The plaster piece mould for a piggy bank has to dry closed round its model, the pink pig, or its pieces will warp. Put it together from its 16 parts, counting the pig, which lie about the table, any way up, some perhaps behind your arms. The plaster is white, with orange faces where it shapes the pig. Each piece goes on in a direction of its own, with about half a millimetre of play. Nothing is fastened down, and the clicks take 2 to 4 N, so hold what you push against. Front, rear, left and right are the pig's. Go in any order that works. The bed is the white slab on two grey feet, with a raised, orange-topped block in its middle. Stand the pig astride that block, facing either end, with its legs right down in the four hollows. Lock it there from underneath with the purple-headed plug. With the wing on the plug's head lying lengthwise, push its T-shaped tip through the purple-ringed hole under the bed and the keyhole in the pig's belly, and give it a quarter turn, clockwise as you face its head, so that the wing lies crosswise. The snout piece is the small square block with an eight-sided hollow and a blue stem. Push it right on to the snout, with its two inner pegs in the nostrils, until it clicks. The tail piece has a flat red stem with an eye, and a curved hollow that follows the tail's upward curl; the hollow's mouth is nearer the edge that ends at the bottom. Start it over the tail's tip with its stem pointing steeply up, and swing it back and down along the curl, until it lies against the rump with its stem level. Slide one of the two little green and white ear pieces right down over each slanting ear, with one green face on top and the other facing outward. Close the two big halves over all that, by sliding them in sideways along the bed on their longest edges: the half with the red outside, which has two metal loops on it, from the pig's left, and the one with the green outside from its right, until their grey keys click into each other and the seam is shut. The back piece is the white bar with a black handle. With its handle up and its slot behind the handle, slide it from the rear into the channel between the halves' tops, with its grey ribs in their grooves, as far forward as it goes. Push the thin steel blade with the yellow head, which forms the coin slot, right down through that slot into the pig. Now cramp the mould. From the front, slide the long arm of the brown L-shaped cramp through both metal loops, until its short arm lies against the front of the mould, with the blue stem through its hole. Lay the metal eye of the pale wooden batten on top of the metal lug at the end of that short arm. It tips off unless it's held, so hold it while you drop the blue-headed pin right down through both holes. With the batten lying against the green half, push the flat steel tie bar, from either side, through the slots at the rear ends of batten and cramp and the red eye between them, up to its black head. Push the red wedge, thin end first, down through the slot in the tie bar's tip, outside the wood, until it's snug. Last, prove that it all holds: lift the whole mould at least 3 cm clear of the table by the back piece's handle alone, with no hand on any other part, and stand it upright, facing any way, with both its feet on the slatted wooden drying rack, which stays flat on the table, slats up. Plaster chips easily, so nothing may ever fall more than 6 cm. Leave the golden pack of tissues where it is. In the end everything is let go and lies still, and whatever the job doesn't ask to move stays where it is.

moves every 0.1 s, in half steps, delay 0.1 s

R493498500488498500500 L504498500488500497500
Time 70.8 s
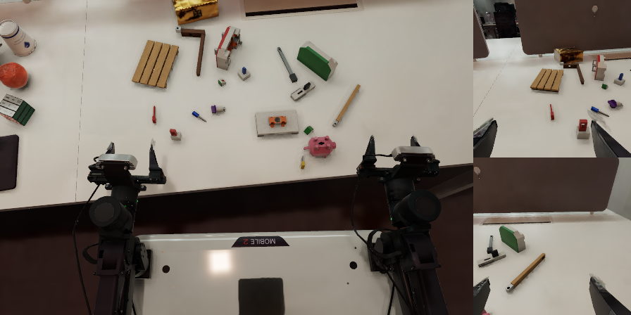C571 R590690326504508600600497496087 L439692323501510599600504498088

R486498500476494501500 L507498500476500492500
R479478508468492501500 L513478506470502491500
R470466514463488503500 L519466512465504492500
R463460522461486502500 L524458518462504493500
R459466524460488501500 L525462520461504494500
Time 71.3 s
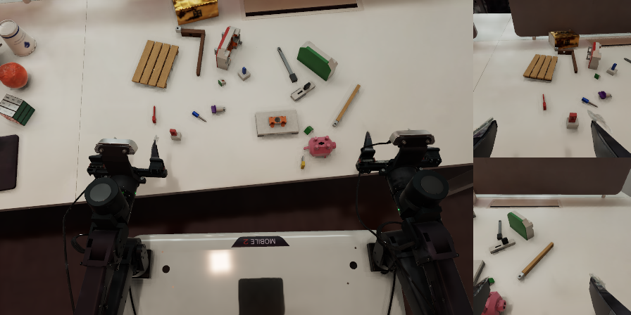C571 R584683330495536593600497506087 L444685326507537593600498494088

R458474530458488500500 L528470527460502496500
R457478535459490498500 L530474531459502498500
R454484540459490498500 L533478537460502501500
R448488541460490496500 L537480539461502502500
R448494541464490497500 L541486540466502505500
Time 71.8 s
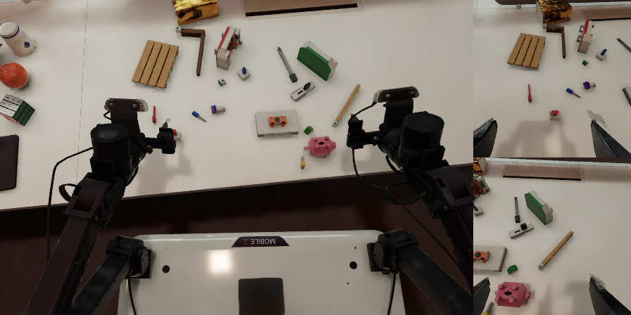C571 R572677340488564576599499517087 L453679335510564576599495491088

R454500535470492495500 L539490536471502505500
R463502529476494497500 L530496531475500506500
R470504521480496497500 L524500522482500506500
R473504516485496498500 L520502517487500506500
R478506512487498499500 L518500513488500504500
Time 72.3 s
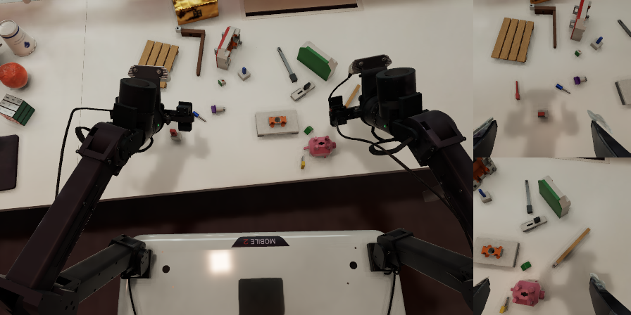C571 R565678346487576564598499521087 L461678342509576565599498489088

R482504510491498499500 L511500512491498504500
R486502508491498499500 L508500510493498503500
R487500506493498500500 L507500507493500503500
R487500506493498500500 L509498508493500503500
R486502508494498499500 L509498508
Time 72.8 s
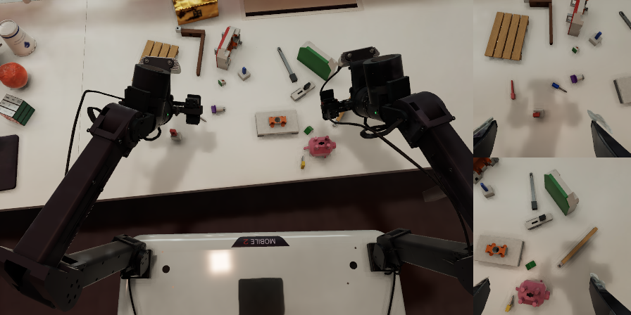C571 R561679349487580559597499523087 L464679344508580560599499489088

R487502506494500499500 L507500507496500502500
R493500503 L502498504
hold
L497496501
L496498500
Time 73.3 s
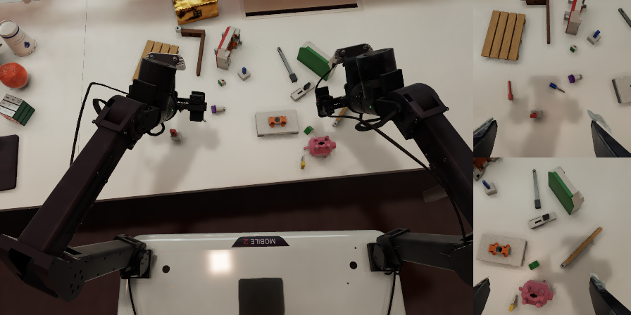C571 R560679350486581557597500524087 L465679345507581558599499488088

L496498500
hold
hold
hold
hold
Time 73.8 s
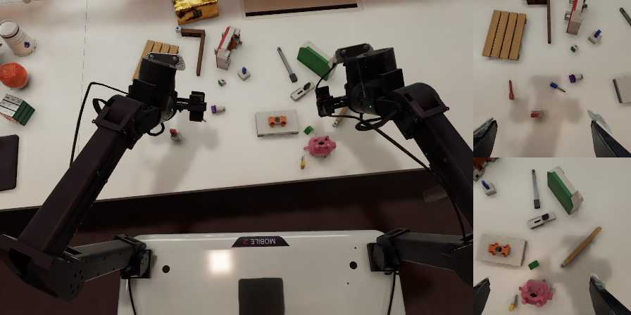C571 R560679350487581557597499523087 L465679345507581558599500489088

R500512496496488495476
R500526493489476491476
R502544489482466487487
R506554487479462485500
R507554485480460487500
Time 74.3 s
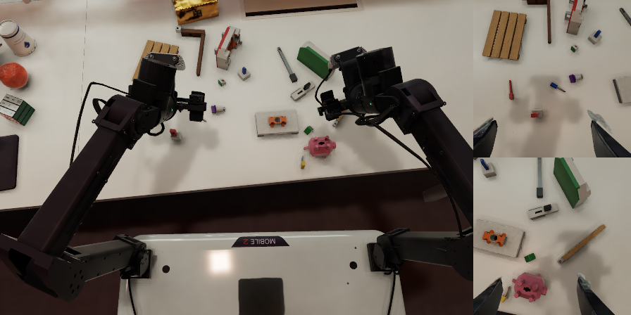C571 R561687349485588545591495541064 L465679345507581558599500489088

R507554485479458492500
R507552481478456493500
R507552478477456495500
R506550475478456501500
R506546475481456504500
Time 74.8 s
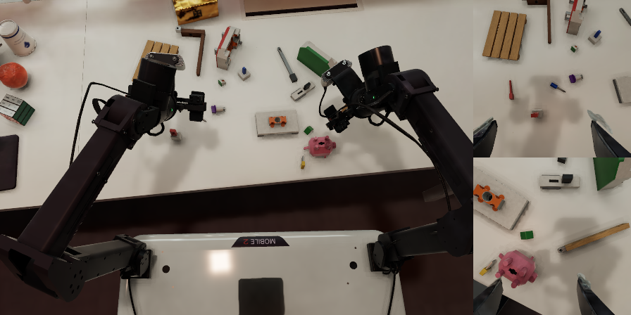C571 R564698346479594526576499564064 L465679345507581558599500489088

R505544473481456507500
R505544470479454511500
R503542469482456514500
R501536468484456518500
R500532469485458524500
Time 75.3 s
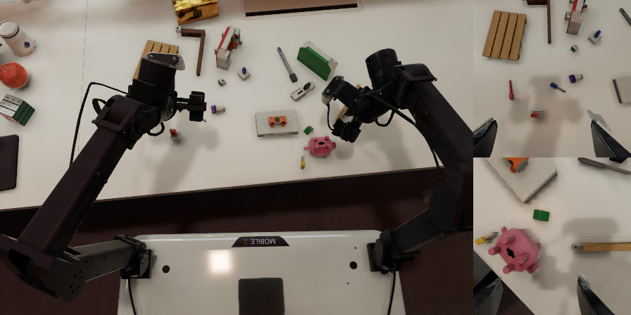C571 R567708341468595504552514584064 L465679345507581558599500489088

R500530467486458527500
R500526469489462529500
R497520470492464532500
R497516470494466536500
R496512472498468541500
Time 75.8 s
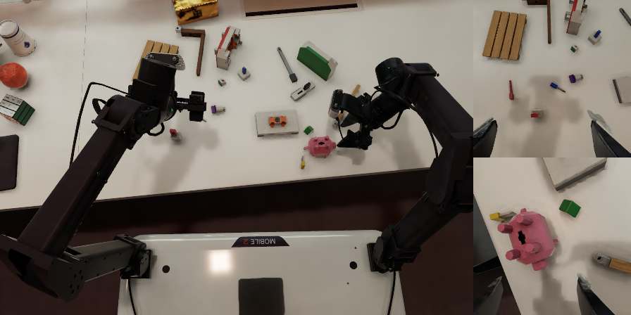C571 R569715336452586486524528593064 L465679345507581558599500489088

R496506476501472543500
R495504478502474546500
R496502481506478546500
R496498483508482547500
R497494489513488548500
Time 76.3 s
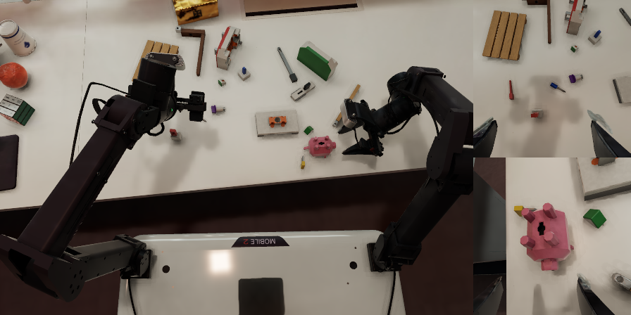C571 R570718333431569478497527596064 L465679345507581558599500489088

R498492492515492547500
R501490498518498547500
R502490501521500546500
R506492506518506542500
R508494510519510538500
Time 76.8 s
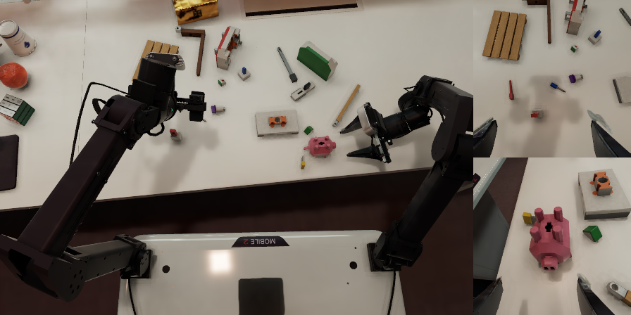C571 R573719334412546486489509599064 L465679345507581558599500489088

R494496506514510527500
R481496500507508519500
R475496499503506514500
R478498501503506511500
R480498502503506511500
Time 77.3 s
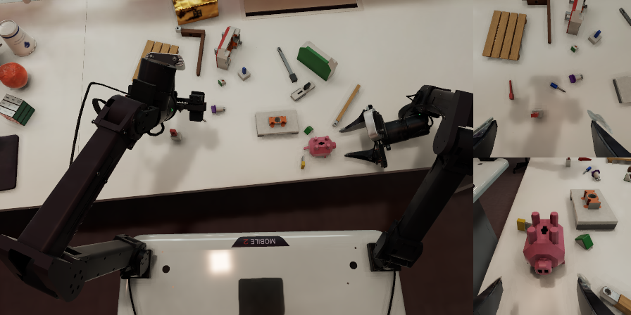C571 R570721334408538492491501600064 L465679345507581558599500489088

R481498500503506511500
R481496500501506513500
R486494500499506509500
R491492499497504508500
R494492499499504506500
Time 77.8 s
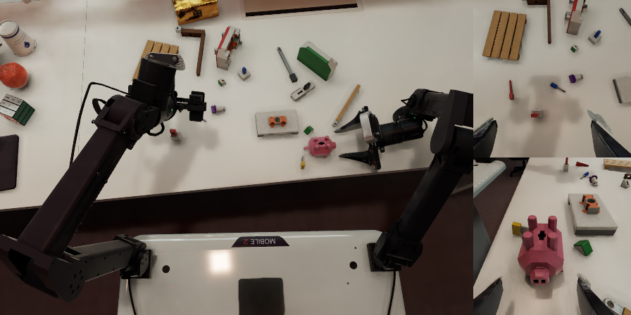C571 R568722334407536493492498600064 L465679345507581558599500489088

R494490499496504507500
R494490499496504507500
R496490500496504507500
R497492498497502505500
R499496497
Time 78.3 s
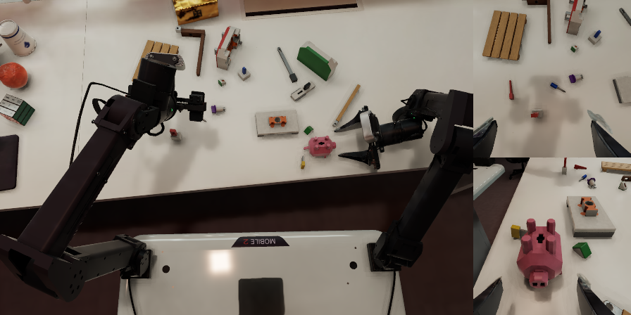C571 R567721335406534494493499600064 L465679345507581558599500489088

hold
hold
hold
hold
R484506499
R472510499500502500500
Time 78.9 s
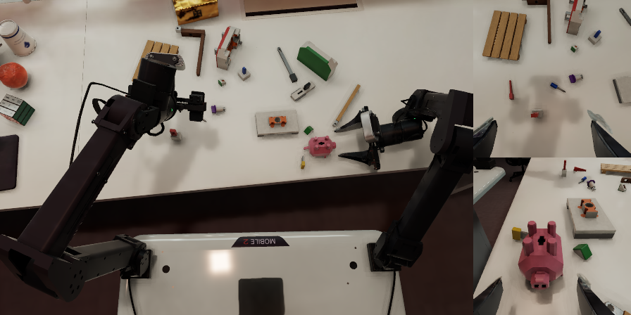C571 R567721334406533494494500600064 L465679345507581558599500489088

R467510503
R483504508
R487502506
R486502503
R483502501
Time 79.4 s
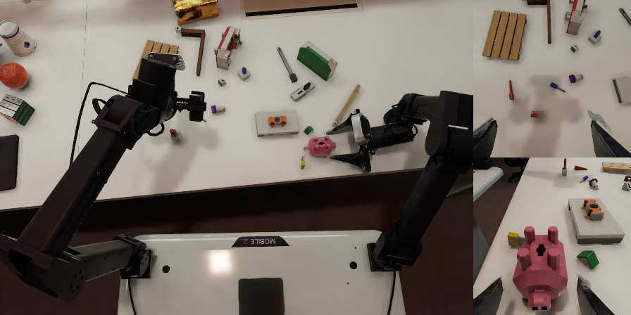C571 R561723333406533494494501600064 L465679345507581558599500489088

R483502504
R485502505
R485502505
R488500504
R495498504
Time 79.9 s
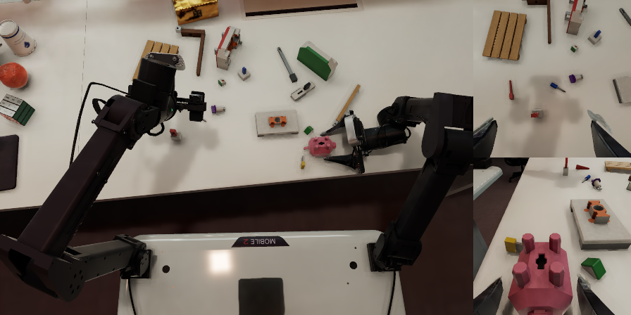C571 R558724333406533494494501600064 L465679345507581558599500489088

R499498506
R500498504
R500496504
R500496504
R500498504
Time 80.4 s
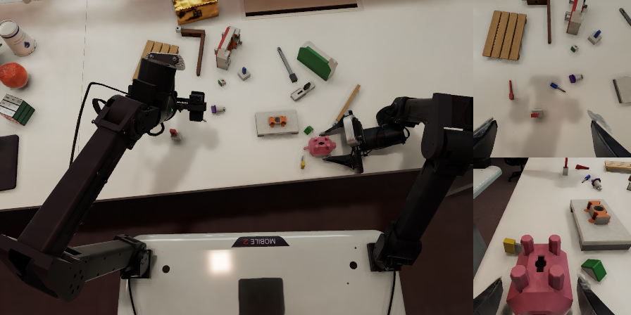C571 R558724333406533495494500600064 L465679345507581558599500489088

hold
hold
hold
R500498500500500500460
R500498500500500500460
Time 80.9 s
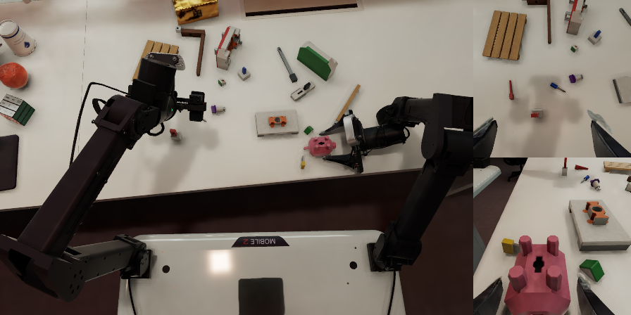C571 R558724334406533495494500600050 L465679345507581558599500489088

R500500500500500500460
R500500500500500500460
R500500500500500500460
R500500500500500500460
hold
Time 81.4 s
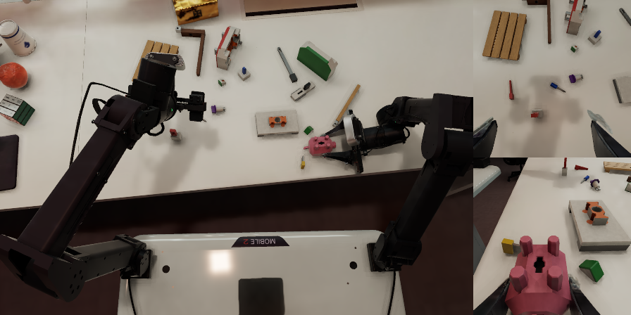C571 R558724334406533495494499600048 L465679345507581558599500489088

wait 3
R501486494494498499490
R502470489489498495490
R502464482483492485490
R500468477480488476490
R502486471475484468490
R506502468472484466490
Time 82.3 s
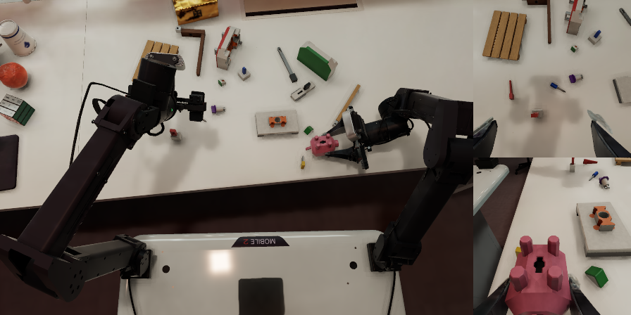C571 R558717330413546483487513598048 L465679345507581558599500489088

R510510469474486462490
R515508469475486461490
R517504473478488460490
R520504472476488459490
R524502473479488458490
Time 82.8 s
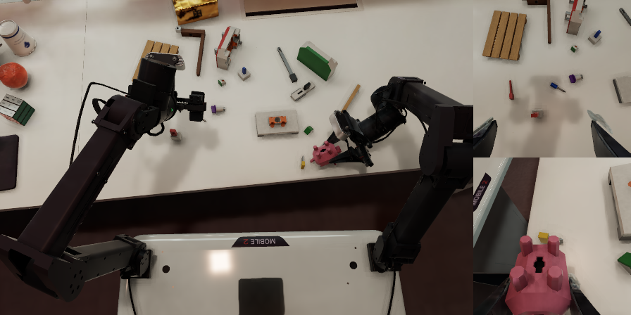C571 R560719325431564466483532593048 L465679345507581558599500489088

R526500474480490457490
R529496476483490456490
R533496478485490455490
R536494480488492455490
R539494482489492453490
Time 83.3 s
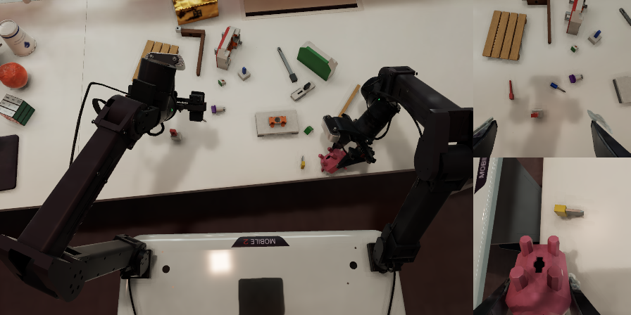C571 R566719321457578454489546588048 L465679345507581558599500489088

R540492485492492453490
R542492486495492452490
R543490492496494453490
R545488495497494451490
R546488498500494451490
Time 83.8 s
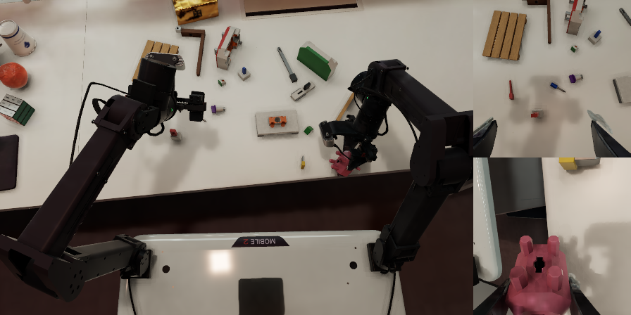C571 R574717320488586450501550587048 L465679345507581558599500489088

R545486500503494450490
R546486505506494452490
R547484508509494451490
R546482513512494451490
R545480514514492452490
